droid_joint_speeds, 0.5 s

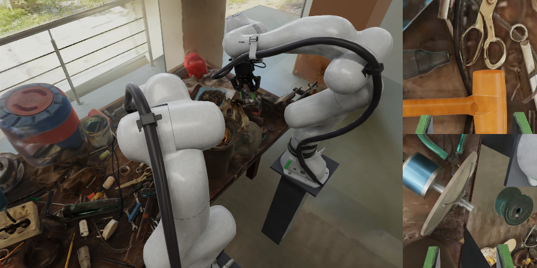R joints -31 -34 32 -143 17 92 72, 290 -300 285, -35 5 -93, -92 -18 34, 48. L joints -17 5 -17 -129 20 125 -137, 439 113 164, 4 28 -96, 100 2 4, 65. Camera -222 543 1056, 47 -50 -73, -73 -69 0

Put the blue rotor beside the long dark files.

[-0.13, 0.32, 0.12, -0.05, 0.07, 0.16, 0.52, 0.54, 0.00, 0.00, 0.00, -0.01, 0.00, 0.00, 0.00, 0.29]
